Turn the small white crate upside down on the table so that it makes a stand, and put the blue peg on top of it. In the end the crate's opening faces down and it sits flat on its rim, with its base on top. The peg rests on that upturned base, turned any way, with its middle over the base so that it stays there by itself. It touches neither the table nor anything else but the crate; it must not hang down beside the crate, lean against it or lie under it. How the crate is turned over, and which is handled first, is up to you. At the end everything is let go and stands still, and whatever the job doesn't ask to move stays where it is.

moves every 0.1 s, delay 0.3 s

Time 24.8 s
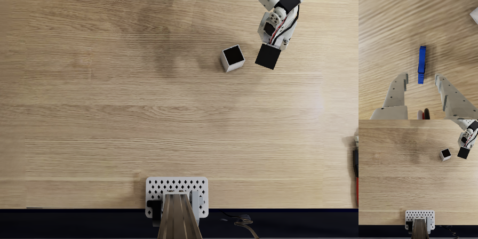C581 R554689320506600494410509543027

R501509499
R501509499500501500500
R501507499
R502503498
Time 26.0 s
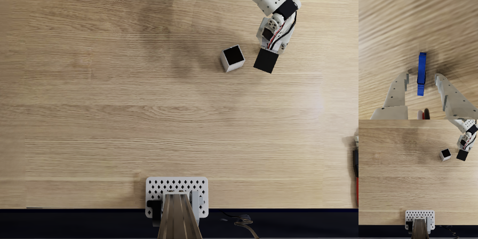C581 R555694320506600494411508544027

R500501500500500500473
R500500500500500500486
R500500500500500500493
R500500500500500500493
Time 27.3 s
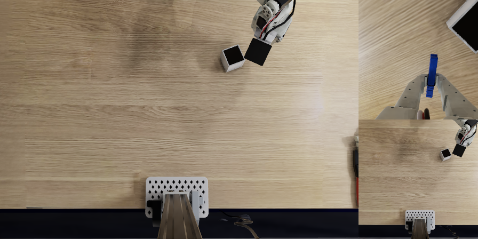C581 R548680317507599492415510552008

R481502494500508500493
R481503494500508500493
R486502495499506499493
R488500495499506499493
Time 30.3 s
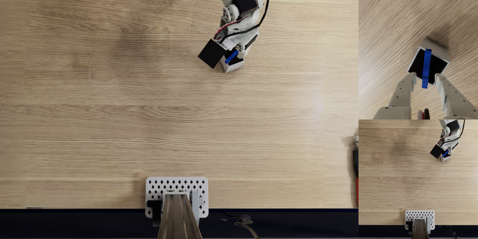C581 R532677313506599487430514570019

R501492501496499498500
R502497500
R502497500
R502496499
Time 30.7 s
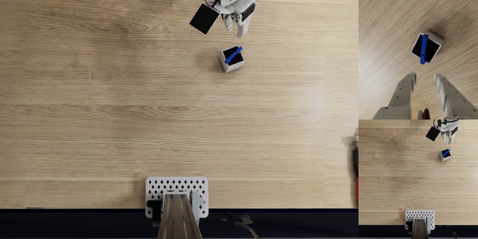C581 R530666318512596474431527567019

R502496499
R501497499
R501497499
R501498500
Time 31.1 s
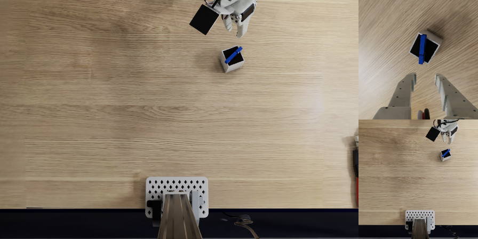C581 R530667318512596475431526568019

hold
hold
hold
hold
hold
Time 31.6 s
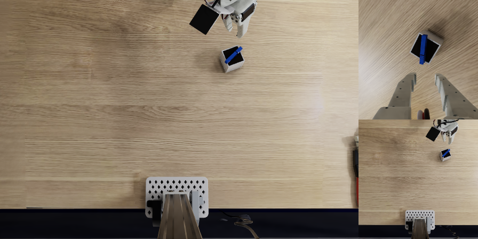C581 R530666318512596474431527567019

hold
hold
hold
hold
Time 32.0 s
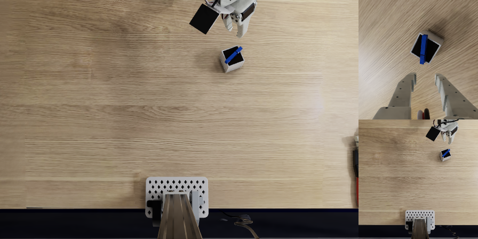C581 R530666318512596474431527567019

hold
hold
hold
hold
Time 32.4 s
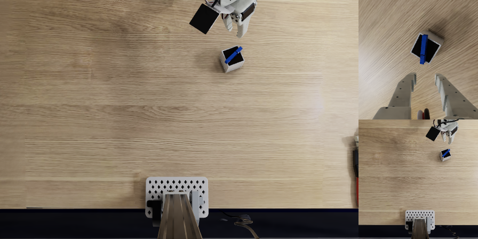C581 R530666318512596474431527567019

done
